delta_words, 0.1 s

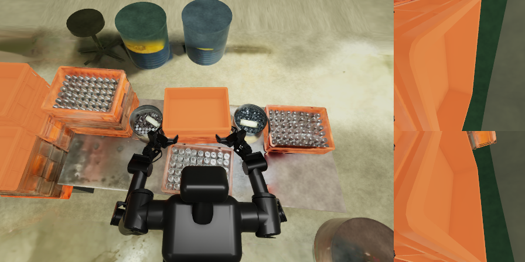R 152 1142 509, -61 19 77, 79 18 58, 107. L -153 1141 503, 58 18 79, 81 -18 -56, 107. Camera 1315, 0 92 40, 100 0 0

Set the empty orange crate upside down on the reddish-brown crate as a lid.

R left 9 up 33 near 10 tipaway 4 ccw 4 tipleft 2 L right 8 up 33 near 6 tipaway 4 cw 3 tipright 1
